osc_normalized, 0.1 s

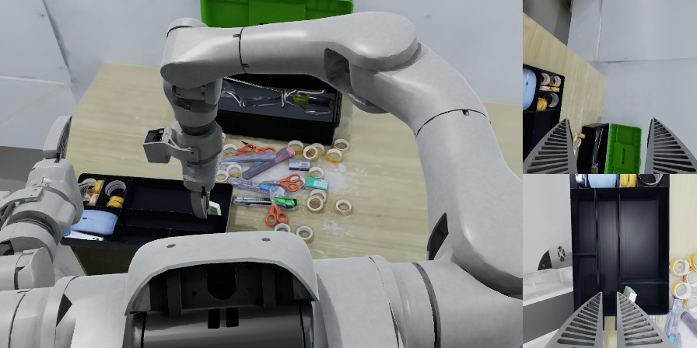R 450 61 85, 0 4 -100, 98 -19 0, 17. L 440 266 277, 93 3 -36, 36 2 93, 119. Camera -169 -13 903, 65 -5 -76, -8 -100 0

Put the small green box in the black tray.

[0.045, -0.014, 0.008, -0.008, -0.008, -0.076, 0.50, 0.000, 0.000, 0.000, 0.000, 0.000, 0.000, -0.98]
